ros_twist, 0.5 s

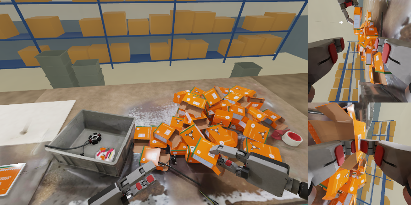R 429 -274 197, 65 69 -31, 21 23 95, 7. L 349 8 154, 56 -83 -1, 0 1 -100, 105. Base. Camera 75 -1 788, 78 0 -63, 0 -100 0

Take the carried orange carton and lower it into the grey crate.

right_twist: {linear: {x: -0.017, y: 0.236, z: -0.023}, angular: {x: -0.08, y: 0.09, z: 0.39}}
right_gripper: {position: 0.007}
left_twist: {linear: {x: 0.000, y: -0.001, z: 0.000}, angular: {x: 0.00, y: 0.00, z: 0.00}}
left_gripper: {position: 0.105}
cmd_vel: {linear: {x: 0.000, y: 0.000}, angular: {z: 0.000}}
